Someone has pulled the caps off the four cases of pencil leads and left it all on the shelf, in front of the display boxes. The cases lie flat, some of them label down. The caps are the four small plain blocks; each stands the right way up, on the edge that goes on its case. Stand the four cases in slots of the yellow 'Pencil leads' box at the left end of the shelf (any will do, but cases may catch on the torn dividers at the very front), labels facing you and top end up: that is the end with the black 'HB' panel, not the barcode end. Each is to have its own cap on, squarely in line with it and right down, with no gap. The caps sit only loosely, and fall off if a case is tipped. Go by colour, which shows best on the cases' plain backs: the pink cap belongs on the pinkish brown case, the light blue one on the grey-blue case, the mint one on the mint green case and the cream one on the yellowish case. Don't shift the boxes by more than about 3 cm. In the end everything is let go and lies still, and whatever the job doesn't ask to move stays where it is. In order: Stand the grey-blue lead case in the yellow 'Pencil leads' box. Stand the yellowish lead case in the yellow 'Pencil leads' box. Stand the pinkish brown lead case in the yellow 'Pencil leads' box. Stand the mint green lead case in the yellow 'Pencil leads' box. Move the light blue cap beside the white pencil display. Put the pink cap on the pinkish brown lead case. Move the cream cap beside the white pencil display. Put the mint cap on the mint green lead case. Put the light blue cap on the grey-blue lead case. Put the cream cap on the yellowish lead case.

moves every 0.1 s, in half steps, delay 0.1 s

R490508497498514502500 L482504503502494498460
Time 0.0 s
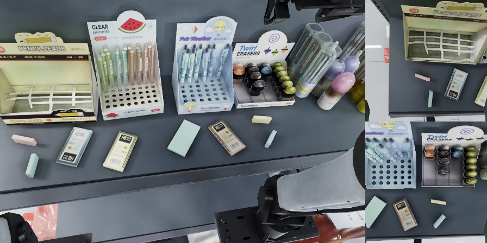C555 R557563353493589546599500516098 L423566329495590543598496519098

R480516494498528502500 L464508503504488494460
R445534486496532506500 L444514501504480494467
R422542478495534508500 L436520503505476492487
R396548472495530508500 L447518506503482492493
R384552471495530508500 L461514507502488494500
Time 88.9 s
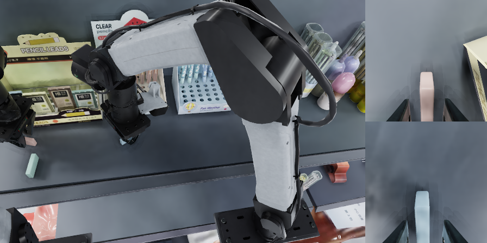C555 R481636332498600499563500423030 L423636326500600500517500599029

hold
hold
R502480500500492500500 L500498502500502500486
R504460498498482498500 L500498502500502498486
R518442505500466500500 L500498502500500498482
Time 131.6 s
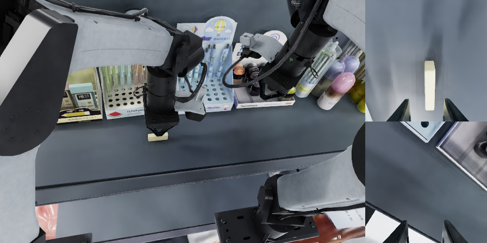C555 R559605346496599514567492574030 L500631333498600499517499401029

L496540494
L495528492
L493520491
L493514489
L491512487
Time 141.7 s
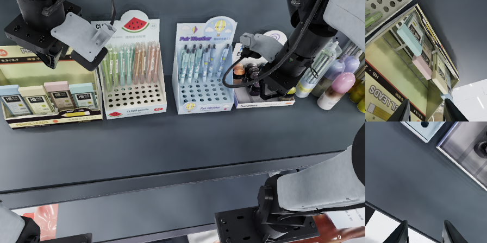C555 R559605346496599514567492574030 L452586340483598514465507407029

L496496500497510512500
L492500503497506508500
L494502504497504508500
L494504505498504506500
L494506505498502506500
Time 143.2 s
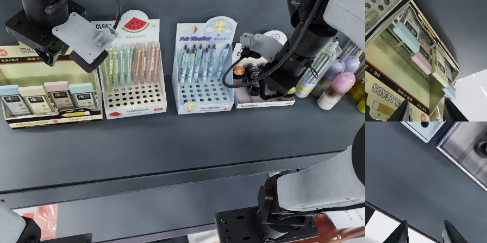C555 R559605346496599514567492574030 L452584340478597513460503408029

hold
hold
hold
hold
hold
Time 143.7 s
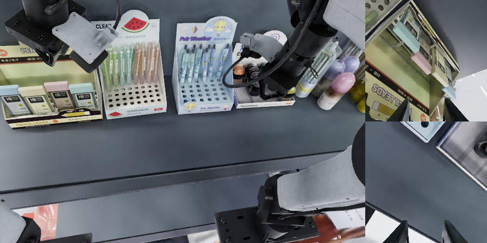C555 R559605346496599514567492574030 L452584340478597513460503408029

hold
hold
hold
hold
hold
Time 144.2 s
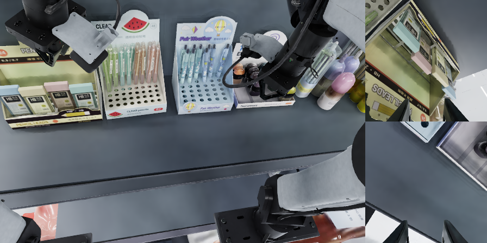C555 R559605346496599514567492574030 L452585340478597513460503408029

done
